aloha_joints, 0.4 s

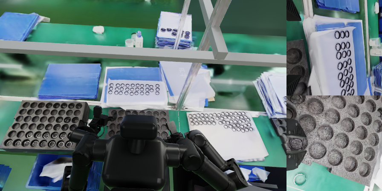R joints 39 -50 -20 -159 -113 70 -62, 187 -195 85, 32 22 -92, 44 -89 -7, 29. L joints 30 16 19 -160 33 71 5, 373 237 121, 79 -12 -60, -15 -99 0, 108. Camera -185 -20 1212, 55 0 -84, 5 -100 2
[0.520, 0.286, 0.331, -2.787, 0.568, 1.243, 0.094, 1.00, 0.682, -0.866, -0.341, -2.775, -1.979, 1.229, -1.083, 0.26]

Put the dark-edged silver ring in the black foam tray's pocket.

[0.520, 0.286, 0.331, -2.787, 0.568, 1.243, 0.094, 1.00, 0.663, -0.895, -0.306, -2.784, -1.987, 1.225, -1.098, 0.00]
